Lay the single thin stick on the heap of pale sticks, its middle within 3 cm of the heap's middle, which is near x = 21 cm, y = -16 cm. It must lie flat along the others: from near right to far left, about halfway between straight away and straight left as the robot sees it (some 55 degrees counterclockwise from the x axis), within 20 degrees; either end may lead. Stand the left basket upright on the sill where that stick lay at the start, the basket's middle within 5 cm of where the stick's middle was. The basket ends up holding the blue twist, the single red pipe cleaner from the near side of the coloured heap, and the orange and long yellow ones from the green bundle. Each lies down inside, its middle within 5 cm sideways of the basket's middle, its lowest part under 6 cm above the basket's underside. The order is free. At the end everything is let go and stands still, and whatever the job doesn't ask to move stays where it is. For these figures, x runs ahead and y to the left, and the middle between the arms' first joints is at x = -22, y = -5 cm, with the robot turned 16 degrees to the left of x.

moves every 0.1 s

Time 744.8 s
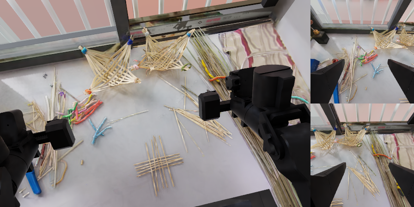C566 R545624317485567573598501519087 L430621293483564575597500523087

R486508501499494497460
R472516502498488495460
R456527503497477490460
R447533504496469487479
R444534504495464485500
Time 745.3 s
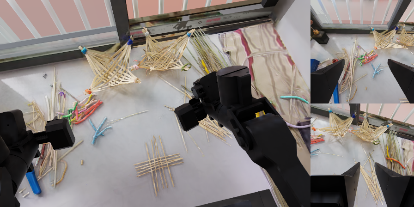C566 R529634317474572564588491546029 L430621293483564575597500523087

R447532503495463485500
R449530503495462485500
R450529502495462485500
R451529502496463485500
R451530502496463485500
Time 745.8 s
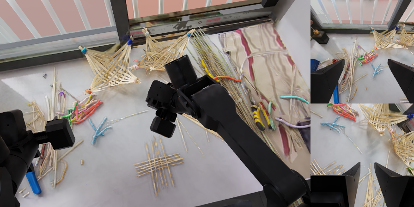C566 R502651318461587531531480593028 L430621293483564575597500523087

R450531502495463484500
R448532502495462484500
R447535502496465486500
R448538502496468488500
R464535501497480492500
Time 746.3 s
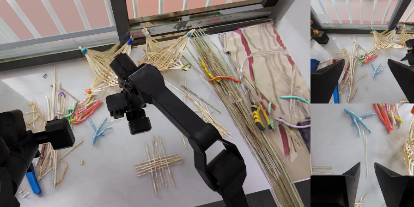C566 R477669317473596503469489594028 L430621293483564575597500523087

R480530502499490496500
R492516504
R497504501
hold
hold
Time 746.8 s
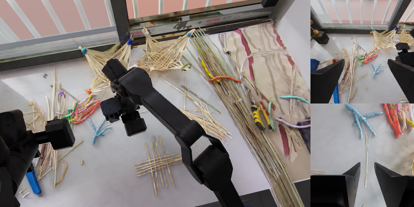C566 R474675318475597501464490593028 L430621293483564575597500523087

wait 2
R497511503
R493522506499499499500
R493527506498500498500
R494526503498500498500
R497520501497500498500
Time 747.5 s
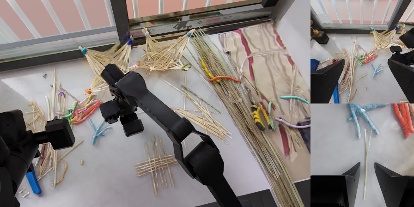C566 R471685319477597499463493593028 L430621293483564575597500523087

R498514500497500497500
R499506500
hold
hold
hold
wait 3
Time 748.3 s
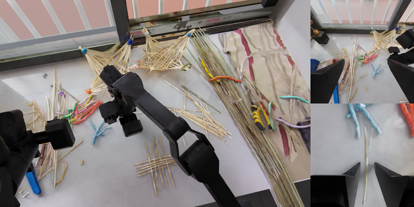C566 R471687319479598497463495593028 L430621293483564575597500523087

R500500500500500500472
R500500500500500500472
R499494501501500501486
R499495503
R501489499502500502500
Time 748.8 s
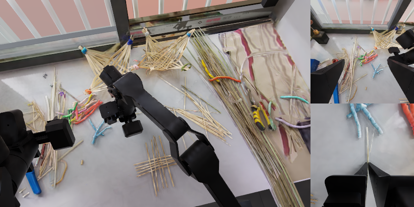C566 R471687319480598496463496593000 L430621293483564575597500523087

R502480499504500503500
R504472497503500502500
R504467495
R503478497
R501491499
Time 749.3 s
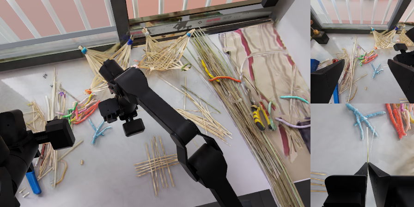C566 R473676317478597499464493593000 L430621293483564575597500523087

hold
hold
hold
hold
R514500498499504501500 L505514500497503500460
R528501496499508500500 L510528501494505500460
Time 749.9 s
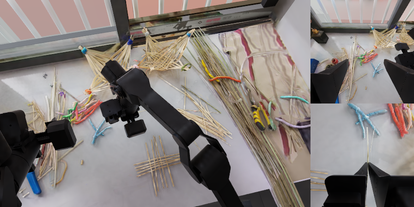C566 R476676317477597499466493594000 L431624293484566574598500521060

R547503493498517500500 L516547501488510501460
R558503490498523500500 L519559501484514501479
R565505493497529501500 L522566500481518501500
R567503499497531501500 L522566500479519500500
R567503508497532500500 L520564501481516500500
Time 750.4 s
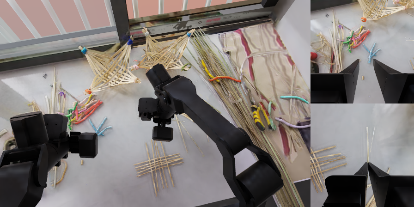C566 R506677315478597505510497599000 L441654294501585553600502494027

R566503516497532500500 L519562502484514501500
R562504522498529500500 L513549503490509501500
R559505524498526500500 L507536504495504500500
R544510520499517500500 L502518503
R532514515499511500500 L500507500
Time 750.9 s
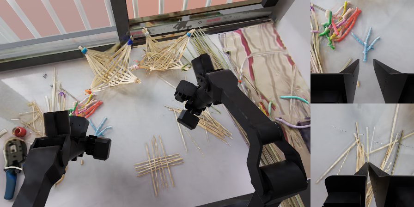C566 R533681326483598511551500586000 L445673295506591541599501483027

R515515507499504500500
R506513502
R500508500
R499503500
hold
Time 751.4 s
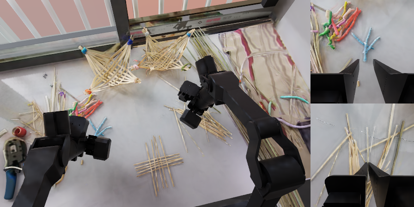C566 R535685327483598511553500585000 L445673295506591541599501483027

hold
hold
hold
R500500499500500500528 L501512502
R500500499500500500528 L501523503
R502494500500500500521 L502528504
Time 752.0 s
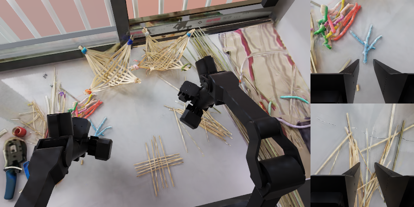C566 R535685327483598510553500585029 L446678296507591541599501483027

R504486501 L502526505
R516481510502499500500 L501519505
R529480518504497500500 L500514504
R543484528506495500500 L500507503
R550487533507493500500 L500503501
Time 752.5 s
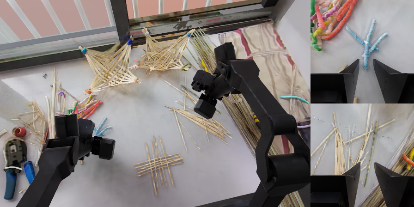C566 R548676336481597515548496587028 L446686298507591541599500483027

R554490535508492500500
R554490536509491500500
R551491534508492500500
R549491532507494500500
R537493525505496500500
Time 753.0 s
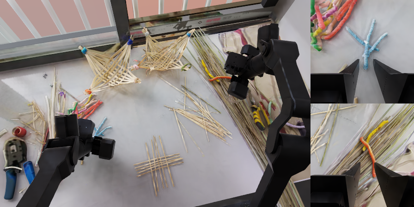C566 R570672353477594525538485591028 L446686298507591541599500483027

R528495518503497500500
R513498509
R504499502
R500501500
hold
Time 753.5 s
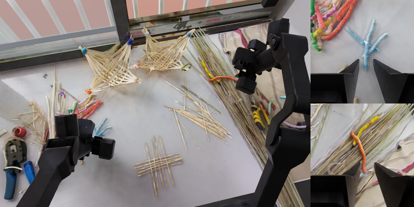C566 R577671358476593526535483592028 L446686298507591541598500483027

hold
hold
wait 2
R499512502499497500500 L500500500500499500473
R498523504497494500500 L501500499500499500473
R497528505497494500500 L500499500500499500487
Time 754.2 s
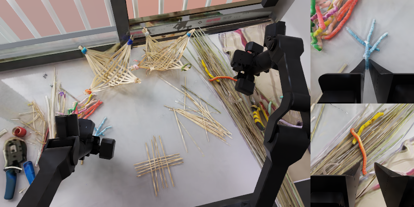C566 R577677359475594523531485594028 L446686298506591541599500484005

R496527505498495500500
R496520504 L500492499
R498514502 L500482497
R499506501 L500473495
R499504500 L500468494
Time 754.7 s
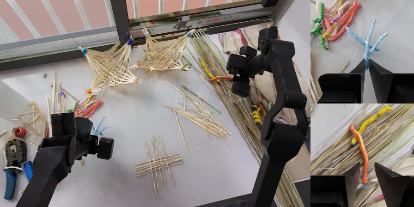C566 R576683360474594522528486595029 L446680297506591541599500484005

R500504500 L500480496
R500503500 L500493499
R500503499
R499503500
R499504500
R500503500
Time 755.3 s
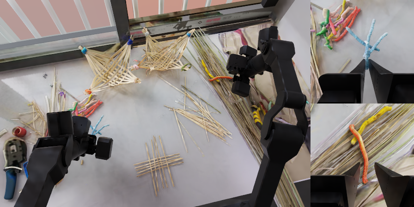C566 R576683360474594522528486595029 L446675296506591541599500484005

R499503500
R500504499
R499504499
R500504500
R500503500
R500503500
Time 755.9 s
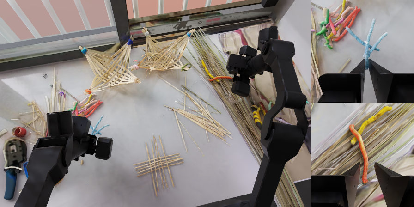C566 R576683360474594522528486595029 L446675296506591541599500484005

R500503499
R499503500
R499504500
R499504500
R499502499499500500471 L503489504
R500500499499500500471 L506478508501501500496
R500501500500500500486 L517475527503501500496
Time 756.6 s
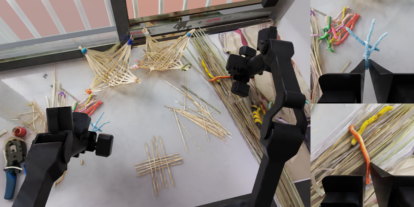C566 R575684360474594521528486595004 L448670299507591542599500483005

L525480543
R500493498 L527485555503500499496
R499485497 L524487557503500499496
R499475495502500500496 L514488560503500500496
R499470493504500500496 L507487562503500500496
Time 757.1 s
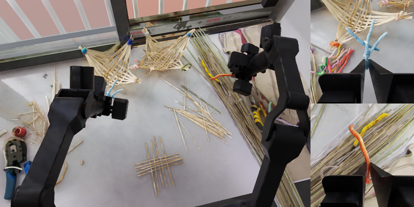C566 R575677359474594523528485595004 L458663327507589546599501483005

R500481496 L498490563503500500496
R500493499 L493494562503500500496
L493512554504500500496
L496528546506501499496
L499534529502501500496
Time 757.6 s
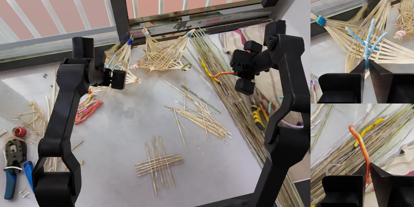C566 R575674358474593525528483594004 L454669354507586551599502483005

L500530515497500500496
L502519507
L501513505
L501507503
hold
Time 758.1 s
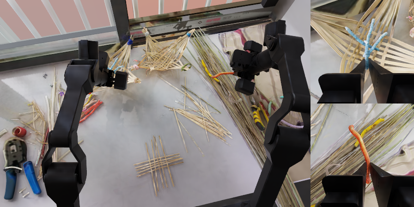C566 R575674358474593525528483594004 L454678357507587549598501483005

hold
hold
hold
L499494497500500500540
L499488495500500500540
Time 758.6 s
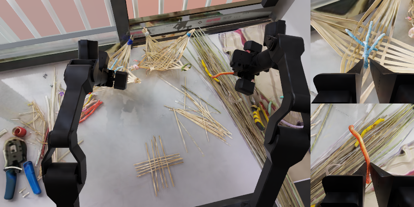C566 R575674358474593525528483594004 L454676356507587549598501483023

L493479488500504500540
L487475481500508501525
L478471470499515501506
L474468462499520501500
L472471460499520501500
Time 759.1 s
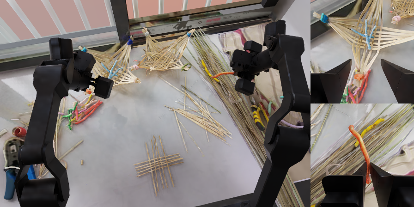C566 R575674358474593525528483594004 L445662343517588545592502462058

L471474462499518501500
L481492474499511500500
L489506486500504500500
L497509496
L499504499
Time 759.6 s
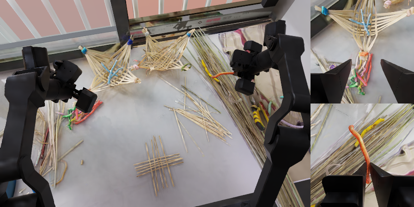C566 R575674358474593525528483594004 L439660333523588542587501451058

hold
hold
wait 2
L503511504500501500500
L504521509
L506526511
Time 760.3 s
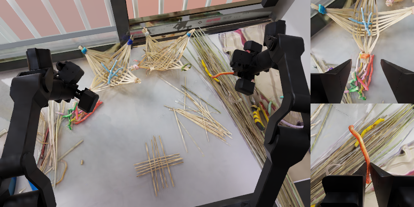C566 R575674358474593525528483594004 L439665335523588542586502450058

L506524511
L505517509
L504513506
L502506503
hold
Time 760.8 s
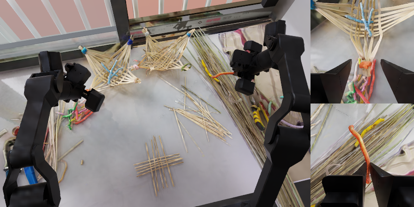C566 R575674358474593525528483594004 L442672339523588542586502449058

hold
hold
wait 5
L499500500500501500460
L499501500500501500460
L500500500500500500460
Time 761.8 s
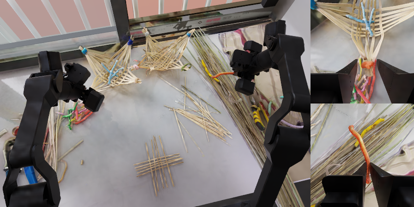C566 R575674358474593525528483594004 L441672339523588542586502449035

L500500500500500500467
L501501499500500500467
L500500500500500500467
L494496495
L489491491
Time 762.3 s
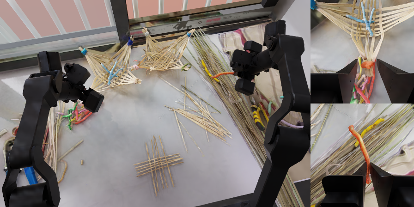C566 R575674358474593525528483594004 L440671338523588541586501450035

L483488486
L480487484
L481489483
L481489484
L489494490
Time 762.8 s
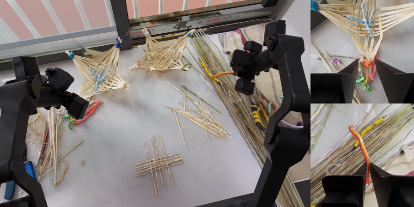C566 R575674358474593525528483594004 L431665330523588542586501450020

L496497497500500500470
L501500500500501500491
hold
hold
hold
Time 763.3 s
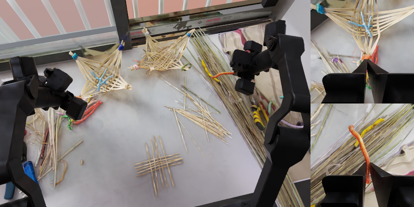C566 R575674358474593525528483594004 L431665330523588541586501449000

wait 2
L500501500500500500540
L501501500500500500540
L500501500500500500540
L500500500500500500528
L500499500500500500510
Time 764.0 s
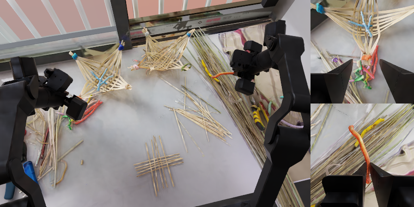C566 R575674358474593525528483594004 L431665329523588541586501449057

L500500500500500500505
hold
hold
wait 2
L504509503
L507519506
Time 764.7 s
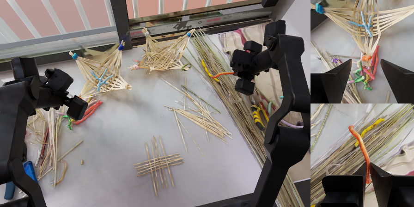C566 R575674358474593525528483594004 L432667330523588542586501449058

L507519507
L504514505
L502506503
L500502501
hold
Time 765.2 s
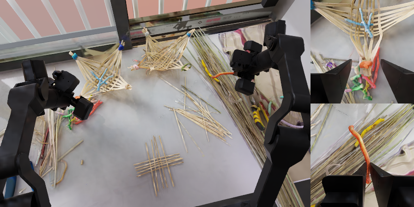C566 R575674358474593525528483594004 L433672332523588542586501449058

hold
L500501500499500500460
L500499501500500500460
L500500500500500500460
L500500500500500500466
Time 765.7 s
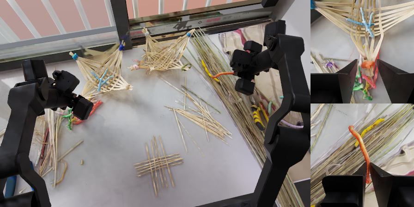C566 R575674358474593525528483594004 L433672332523588541586501449035

L500500500500500500466
L500499501500500500466
L498496497
L495490494
L491485487
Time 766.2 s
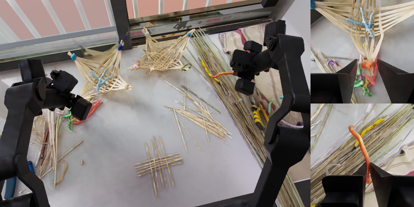C566 R575674358474593525528483594004 L432669330523588541586501449035

L487481482
L489482482
L490483485
L495491491
L498497496
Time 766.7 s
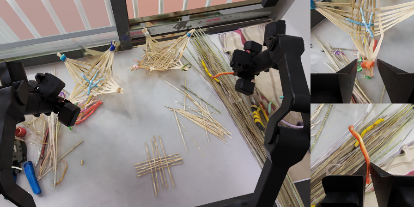C566 R575674358474593525528483594004 L428662324523588541586501449035

hold
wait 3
L511501490
L522504480
L533507470
L537506465
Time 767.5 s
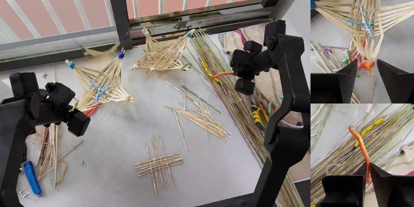C566 R575674358474593525528483594004 L438663315524588541586501449035

L539506462
L539506462
L538509464
L536511465499501500490
L526513475
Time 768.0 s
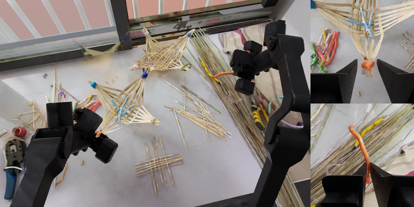C566 R575674358474593525528483594004 L457667298524588541585501448035

L516514484
L507514493
L503513498
L500506500
L500503500
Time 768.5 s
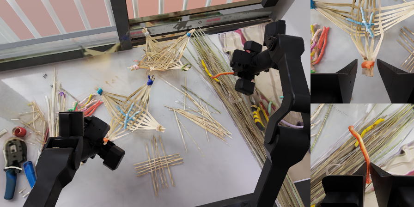C566 R575674358474593525528483594004 L460672295524588541585501448035

hold
hold
R487499492499501500496 L500500500500500500523
R475497484499502500496 L499500500500499500523
R459496473500504500496 L497495497500499500522
R451494467500506501496 L495489495
